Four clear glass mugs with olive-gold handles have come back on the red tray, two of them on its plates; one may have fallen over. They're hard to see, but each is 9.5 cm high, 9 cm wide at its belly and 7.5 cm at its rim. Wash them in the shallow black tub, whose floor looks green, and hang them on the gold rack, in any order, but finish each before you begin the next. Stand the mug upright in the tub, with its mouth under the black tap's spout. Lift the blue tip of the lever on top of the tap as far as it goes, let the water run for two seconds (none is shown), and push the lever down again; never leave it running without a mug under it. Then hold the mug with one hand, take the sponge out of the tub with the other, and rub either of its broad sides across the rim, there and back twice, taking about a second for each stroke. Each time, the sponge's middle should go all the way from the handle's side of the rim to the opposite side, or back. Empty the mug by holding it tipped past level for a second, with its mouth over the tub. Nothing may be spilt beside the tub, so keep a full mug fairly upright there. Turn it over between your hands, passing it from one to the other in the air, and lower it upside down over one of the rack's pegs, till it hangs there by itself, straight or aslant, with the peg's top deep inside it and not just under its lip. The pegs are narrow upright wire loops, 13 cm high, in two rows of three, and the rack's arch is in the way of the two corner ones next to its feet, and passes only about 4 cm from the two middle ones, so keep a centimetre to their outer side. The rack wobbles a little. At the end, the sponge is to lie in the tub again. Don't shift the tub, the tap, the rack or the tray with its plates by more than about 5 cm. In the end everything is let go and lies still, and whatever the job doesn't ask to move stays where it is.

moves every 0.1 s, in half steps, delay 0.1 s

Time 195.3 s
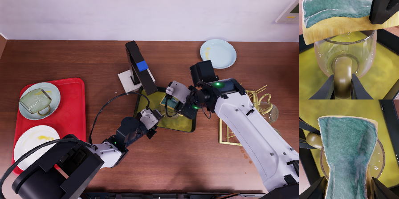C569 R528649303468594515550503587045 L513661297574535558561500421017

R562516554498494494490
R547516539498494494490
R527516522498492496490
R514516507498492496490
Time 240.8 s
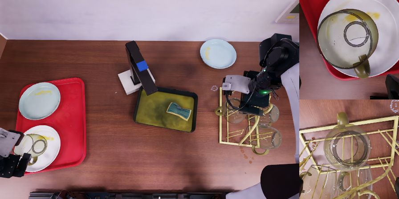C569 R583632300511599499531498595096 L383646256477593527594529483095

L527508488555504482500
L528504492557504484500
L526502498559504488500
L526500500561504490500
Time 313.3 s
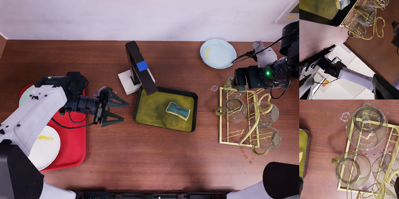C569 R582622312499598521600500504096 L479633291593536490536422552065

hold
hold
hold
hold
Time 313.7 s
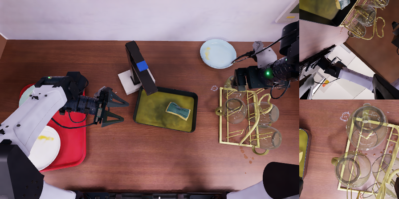C569 R582623312499598521600501504096 L479633291593536490536422552065

hold
hold
hold
hold
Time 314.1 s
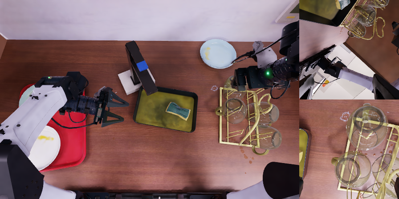C569 R582623312499598521600501504096 L479633291593536490536422552065

hold
hold
hold
hold
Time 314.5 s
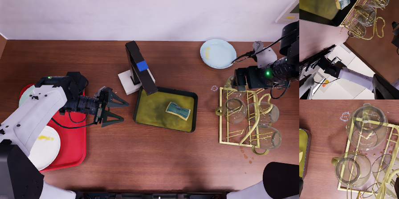C569 R582623312499598521600501504096 L479633291593536490536422552065

done
